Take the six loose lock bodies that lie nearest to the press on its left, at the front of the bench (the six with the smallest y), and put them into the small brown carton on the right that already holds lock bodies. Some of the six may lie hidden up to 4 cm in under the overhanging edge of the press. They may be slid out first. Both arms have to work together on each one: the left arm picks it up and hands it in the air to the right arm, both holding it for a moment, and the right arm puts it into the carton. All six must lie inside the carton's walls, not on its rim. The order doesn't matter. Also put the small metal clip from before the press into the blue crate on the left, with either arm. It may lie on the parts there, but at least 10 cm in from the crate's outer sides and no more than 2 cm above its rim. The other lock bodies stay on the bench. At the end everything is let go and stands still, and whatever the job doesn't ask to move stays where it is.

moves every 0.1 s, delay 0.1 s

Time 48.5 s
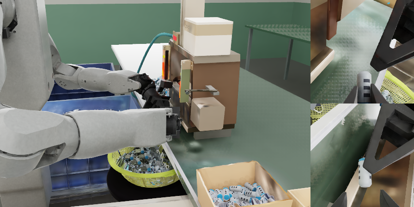C520 R516611500511537592502407537032e433570376 L515613506546538420422475443013e395603602

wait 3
R501500502
R501501504
R502502510
R502503514
R501503515
R500503514
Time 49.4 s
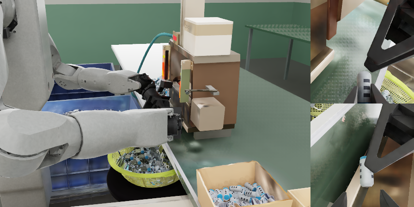C520 R518612502511537592502407537032e434571377 L515613506546538420422475443013e395603602

R500503508
R500502505e505497501
R499501503500500500468e505495500
R501498502500500500468
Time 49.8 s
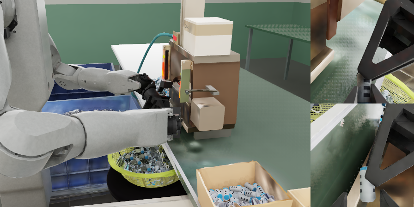C520 R517614505511537592502407537025e436572379 L515614506546538420422475443013e395603602

R501499501499500500482
R500499501499499500488
R500499501500500500488
R501499500500500500488
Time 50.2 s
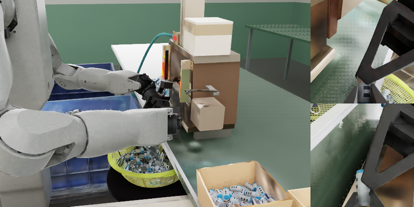C520 R517614506510538592502407538013e437571379 L515614506546538420422475443013e395603602

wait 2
L500500501500500500521
L500500501500499500521
R502500492499501500490 L499501509501496500517
R505499485498503501490 L497502516502493500500
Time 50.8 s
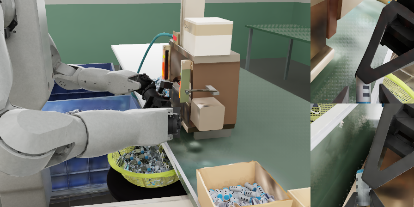C520 R517614505510538592502407538013e436571378 L515614507547538420422475442030e394604602

R511496467495506503490 L492504532503485502500
R515493453493508503490 L489507547505478503500
R519489439490510503490 L482511561506473504500
R522487431489512505490 L478513566507470504500
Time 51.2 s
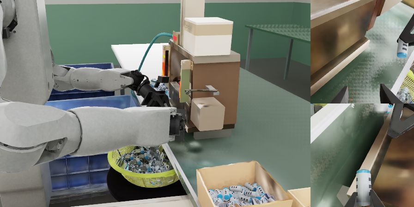C520 R521613495515543589508410543013e435566374 L516612519562540433435478427031e385605603

R523485428489512505490 L477512571507467504517e440511487
R524483428489512504490 L477511577507464505517e443511480
R523484429489512504490 L476512582507462505510e447511473
R523486429489512504490 L476510581507461505500e455512467
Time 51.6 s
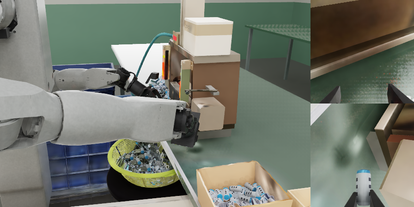C520 R531607465526560576525420554013e430550362 L510615549583548472475486404046e365609600

R524489428489512504490 L476512577507462505500e465511463
R525491427489513504490 L479512568506467504500
R524494428489513505490 L488512554504474503500
R523496430489512505490 L495512545503479502500
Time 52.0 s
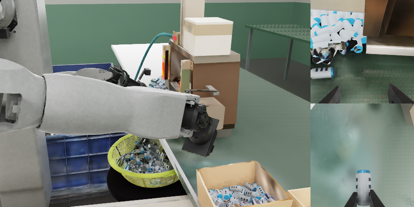C520 R540605436532573560541432561013e427541357 L502619580582553520526496404046e353613588

R523497432490512504490 L502512530502487501500
R523497434491512504490e500501500 L505511518502493501500
R518498448493509503490e502504502 L506506509
R512503462495507503490 L506503506
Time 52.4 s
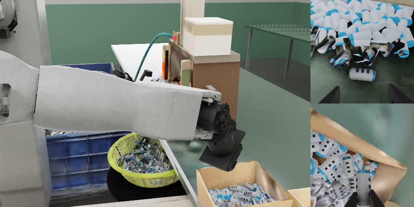C520 R550601409538582543554443561013e426538356 L503623591577554535541500409046e355615582

R500512481496503504490 L504501503e503502493
R500506497 L502501502e501502492
R500501503 L500502499
hold
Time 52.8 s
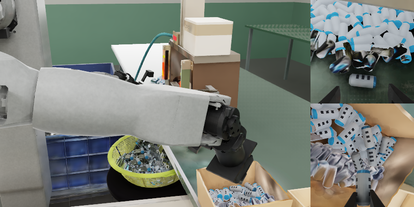C520 R551604400536586537560448561013e427538356 L504623592577553536542500409046e356615580

L500501502
hold
hold
hold
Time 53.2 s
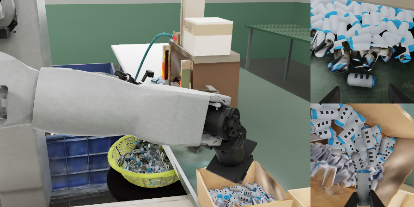C520 R551604400536585537560448561013e427538356 L504624591577553535542499409046e356615580

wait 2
R500504500 L502502501
R500509500 L504504502
R500521501 L508507505
R499531501 L512508506
R497535501 L512507506
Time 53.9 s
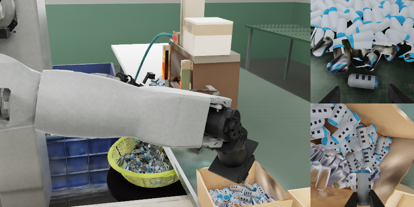C520 R553605401538584538558446561013e427540357 L506627593576554535542500409046e357615580

R495534501 L510505505
R498521501 L506502502
R499512499 L504501501e503501496
R499505499500500500521 L502499501500500499460e502501496
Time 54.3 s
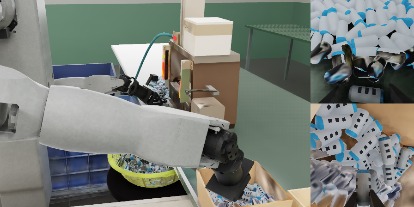C520 R551616401536585538559447561013e428544359 L509629595576554536543500410046e360615581

R499503499500500500521 L502500499499499500460
R499502498499501501517 L501500499499500500466
R498502498 L501499498500500499467
R497489498 L501499500500500500467
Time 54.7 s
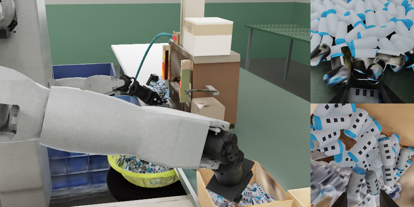C520 R552617402537585539559447561032e428544359 L509629595576554536543500410033e360616580

R497476498 L500499499500500500467
R496466501501499499500 L498491499
R497460500 L497483498
R491473517503496497500 L495477493500503499490
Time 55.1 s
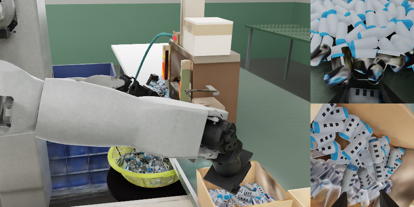C520 R550609403536585540559447561032e427541357 L509628595576554536543500410033e360616580

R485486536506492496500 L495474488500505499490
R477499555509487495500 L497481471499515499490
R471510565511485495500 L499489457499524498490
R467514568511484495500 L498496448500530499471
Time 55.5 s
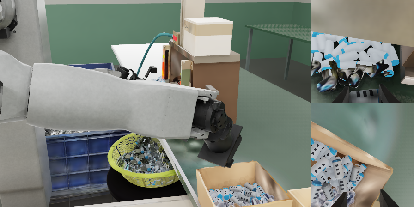C520 R546600418538576553546435561032e424537355 L509618586582552524529497404018e360614584

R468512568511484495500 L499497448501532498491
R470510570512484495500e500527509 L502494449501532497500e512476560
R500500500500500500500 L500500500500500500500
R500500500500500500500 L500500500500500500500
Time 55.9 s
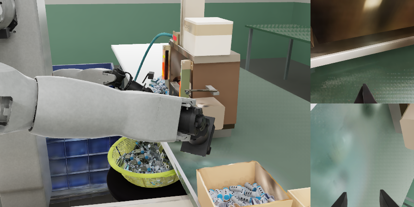C520 R536603442531565570529424558032e424541356 L508619566585551490491496400000e358609601

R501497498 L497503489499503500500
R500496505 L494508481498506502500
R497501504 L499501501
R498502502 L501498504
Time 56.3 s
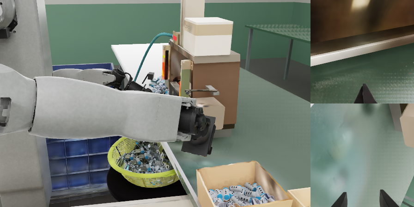C520 R537602440533565568528424559032e424542356 L507620562585551487489493401000e358608601

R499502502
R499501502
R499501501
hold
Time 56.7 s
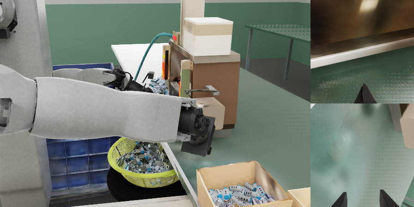C520 R537602440532565569528424559032e424542356 L508619564585551488490494401000e358608602

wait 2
L498500506501502500533
L497500511501504500533
L491502531502512502525
L487502550504518503507
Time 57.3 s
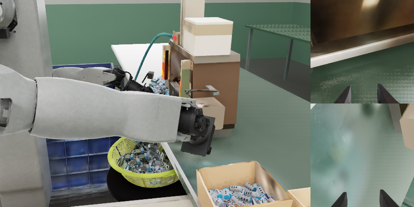C520 R537602440532565569528424559032e424542356 L507619565584552484485495401028e358606606

L485504563506522504500e493439584
L486507568506523505500e496435582
L488506557505520504500e498443566
L493506549505517503500e502453551
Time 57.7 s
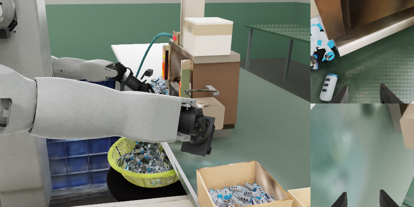C520 R537602440532565569528424559032e424542356 L503621578578555471467497406031e356594624

L498508541504514503500e506464538
L504507527503508501500e508481520
L507505510
L505503494
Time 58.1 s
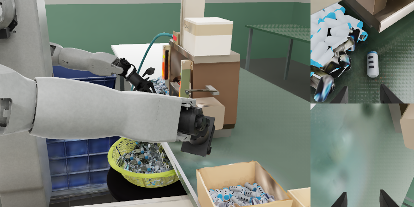C520 R537602440532565569528424559032e424542356 L504623593572559464455501411031e358583636

L501504491
L501502496
L500500498
hold
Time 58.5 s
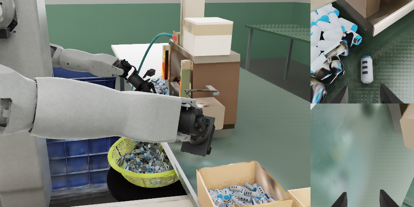C520 R537602440532565569528424559032e424542356 L504624590572558462453500412031e359584635

L499501498
L500501498
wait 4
L502502499
L504503497
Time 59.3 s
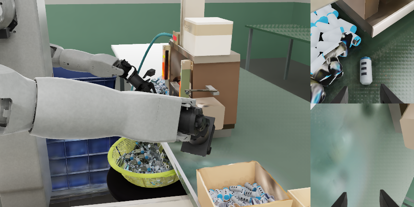C520 R537602440532565569528424559032e424542356 L504624590572558462453500412031e359584635

L508506494500499500500
L512508491
L511508492
L510506495
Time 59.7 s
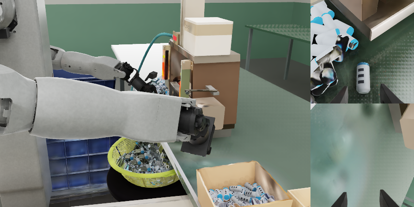C520 R537602440532565569528424559032e424542356 L507627587572558461454499411031e362587632

L506503499
L505500501
L502500500501499500468
L502500501501499500468
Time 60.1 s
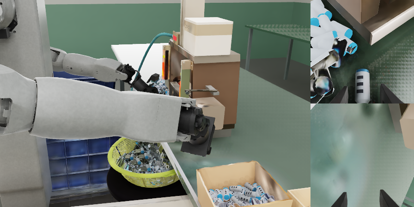C520 R537602440532565569528424559032e424542356 L509629586572558462454499411025e364589631

R498501505501499500500 L501500499500500500482
R496501510502498499500 L501499499500500500488
R488504531505494498500 L501499501500500500488
R480507549508491497500 L500499500500500500488
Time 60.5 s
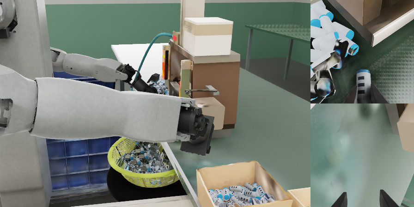C520 R536602443532563571526423558032e424543357 L509629586573558462455499411013e364589631

R474510565510489497500 L496491503
R469515570511487497500 L491484505
R469514572511487497500 L487478499
R471513572511488497500 L484477496500502500490
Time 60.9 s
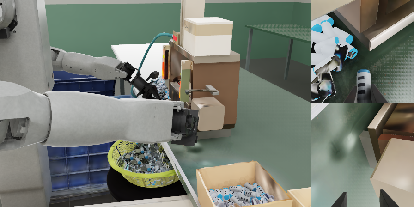C520 R527604467523552582513414550032e427553362 L508625586573557462454499411013e363588631

R475511568510489497500 L487485469496506500490
R479511563509490498500 L491491449493508500490
R487510547506494499500 L497495431490510499490
R494507533504497499500 L502493421489511498490e517529468
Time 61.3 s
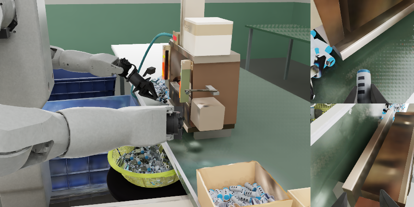C520 R517609493511540591503408540032e430567372 L504620575570555455448495414013e362588631

R500506518 L509489425490510497490e523530465
R504504508 L511488425489510497490
R505501504e507496501 L513488428489510497490
R504501502e506494499 L514491430490510498490
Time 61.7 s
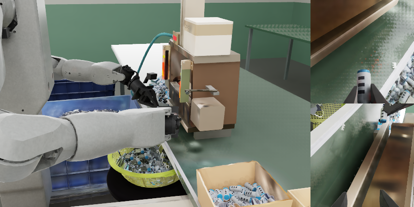C520 R515611501509538592502407538032e432572377 L505617544562545436436484425013e370598619

R504499499 L515491434491509497490
R505497497 L516489438491509497490
R504498497 L516491449492508498490
R503499498 L517493459494506498490e525510469
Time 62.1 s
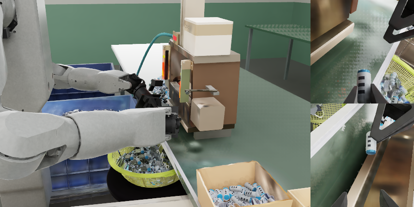C520 R515612501509538592501408538032e433571377 L509616517553536423426476437012e382605606

R502500498 L513494472496504498490e517508476
Re504493497 L510495481497502499490
Re504493497 L505497489
R502499499 L504498497
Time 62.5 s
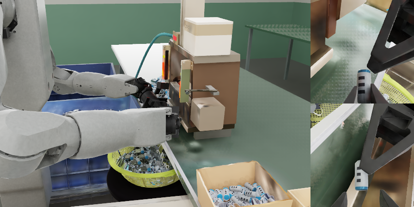C520 R515612501509538592501407538032e434571376 L514614506550531419422475443012e388607597

hold
R498502501
R498502501
R498501501
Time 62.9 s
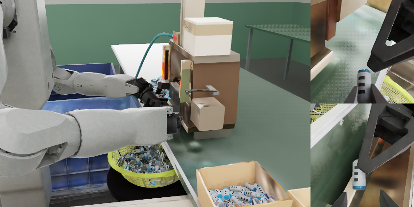C520 R516611501510538592501407538032e434570376 L514614506550531419422475443013e389607597

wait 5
R501501501
R501503502
R501505507
R502507509501501500500
R501505510
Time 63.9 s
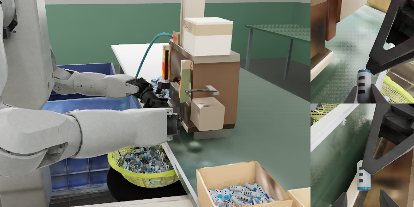C520 R517612501510538592502408538032e434570376 L514614506550531419422475443013e389607597

R499504510
R499504506
R500503504e505497501
R500502502499500500468e505496500
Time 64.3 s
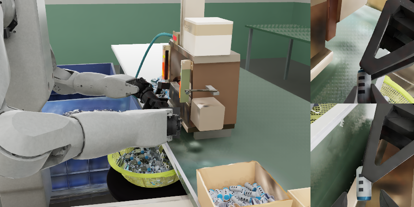C520 R517614504511537592502407537032e435572378 L514614506550531419422475443013e389607597

R502499501499500500468
R501499501500500500483
R501499501500500499488
R501500500500500500488
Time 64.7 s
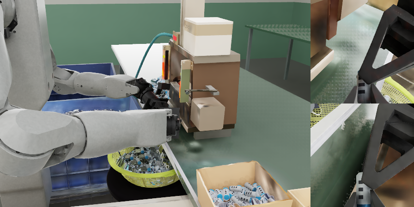C520 R516614505511537592502407537013e436571378 L514614506550531419422475443013e389607597

R500500500500500500488
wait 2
L500501500500500500521
L499501500500500500521
R503499492499501501490 L496502507504499499517
R504500485497503502490 L493503513507499498500
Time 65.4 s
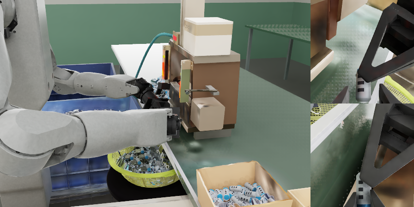C520 R517614505511537592502407537013e436571378 L514614506550531419422475443030e389607598

R511496467494506503490 L485506527515497497500
R516492453492509503490 L478513539522496497500
R521487439490511504490 L473517544526496496500
R523485432489513505490 L474520545528495495500
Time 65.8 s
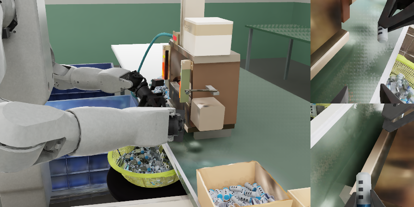C520 R522613491517546587511411545013e434564372 L510615518556545430424494435031e385604607

R524483429488513505490 L481519532521496497491
R524482429488513505490 L487517520514498498491
R524483430488513505490 L497513507507499499495
R525485430488513505490 L500511499
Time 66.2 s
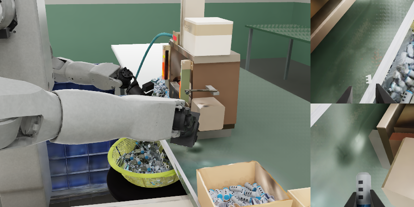C520 R531608464527562574527421555013e430550362 L503622530561559447427516433022e379599617

R525489430488513505490 L503506497
R526493429488514505490 L503505497
R525496430489514505490 L501503498
R524497431489514505490
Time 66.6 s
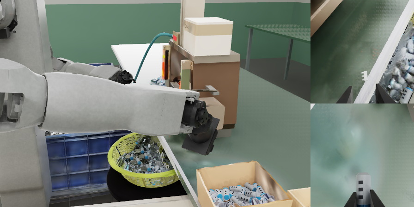C520 R540605436533575557544434561013e427541357 L503625529561560448427515433022e379599616

R521498440490512504490
R519497449492510504490e501502501
R513497469496506502490e501505502
R506501484498503501490
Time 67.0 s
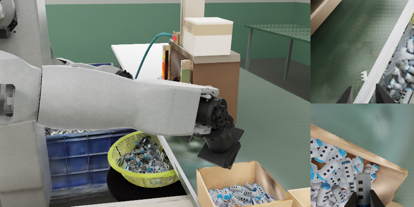C520 R550601412538584540557445561013e427538357 L503625529560560448427515433022e379599616

R495513496499501503490
R495510502
R498504503
R499501502
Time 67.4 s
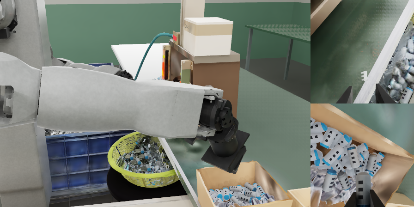C520 R550603409537585538559447561013e427539357 L503625529561560448427515433022e379599616

R499501502
R499501502
hold
L502500498500499500500
L503503497500498500500
L504505494500497500500
L504507493500496500500
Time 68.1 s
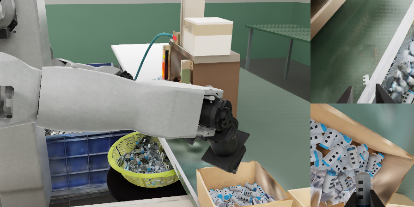C520 R550603409537585538559447561013e427539357 L504625528562559449429516432022e380600615

L503508493500497500500
L502508494
L501509495500498501500
L503508496
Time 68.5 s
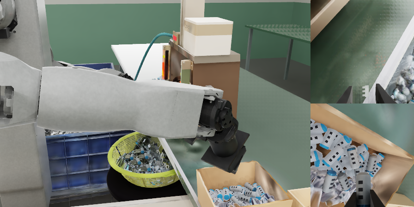C520 R550603409537585538559447561013e427539357 L507627526564559451431517429022e381602611

L501507495e503501498
L501506497
L500505499
L500503501
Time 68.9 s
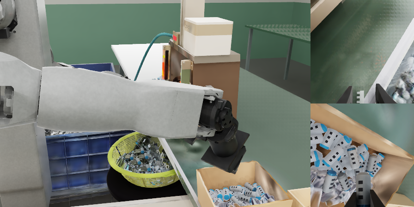C520 R550603409537585538559447561013e427539357 L507630524565559452432517428022e381603609

L499505501
L499505501
L499506501
L499507502500500501477
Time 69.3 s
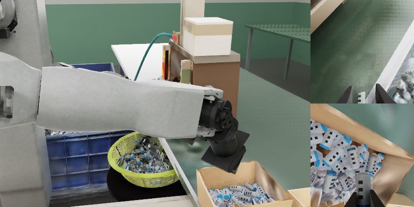C520 R550603409537585538559447561013e427539357 L508630524565559452432517428022e381603609

L498507502500500501477
L499506503501499501490
L498505502501500501494
L498505501501500501494
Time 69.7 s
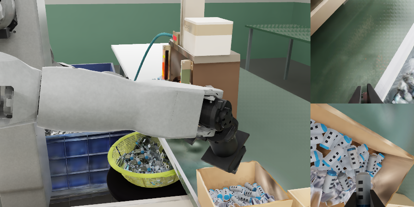C520 R550603409537585538559447561013e427539357 L508630524566558452432517428006e381603609

L498505501501500501494
L498505501
L499504501
L499504501
L499504501
L500500500
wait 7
R500504500 L499497501
R500508500 L499493502
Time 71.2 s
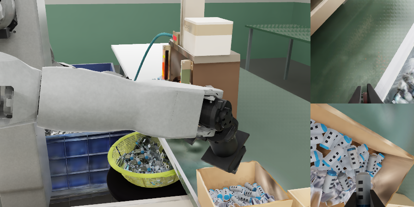C520 R550603409537585538559447561013e427539357 L508630524565559452432517428006e382603610

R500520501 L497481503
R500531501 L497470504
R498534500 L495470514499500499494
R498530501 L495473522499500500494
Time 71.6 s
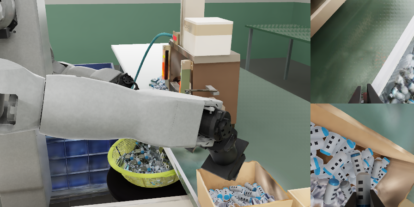C520 R550611410537584539559446560013e428542358 L506625525564561453432516428004e381602612

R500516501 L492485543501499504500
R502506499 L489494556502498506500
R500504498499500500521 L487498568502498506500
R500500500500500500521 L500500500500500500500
